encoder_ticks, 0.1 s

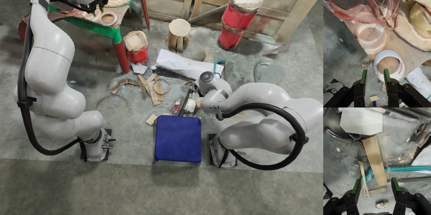R joints 26 -22 5 -170 -22 142 -36, 275 -311 118, 6 -27 -96, 100 -4 8, 67. L joints 17 -14 -29 -93 7 92 -48, 507 330 582, 24 20 -95, 64 -77 0, 39. Camera -232 3 1274, 35 0 -94, 4 -100 2
2340,1800,2108,110,1797,3661,1634,67,2246,1884,1722,990,2130,3090,1496,39

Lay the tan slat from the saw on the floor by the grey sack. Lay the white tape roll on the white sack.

2343,1893,2130,153,1758,3679,1624,60,2246,1885,1722,990,2130,3090,1496,39
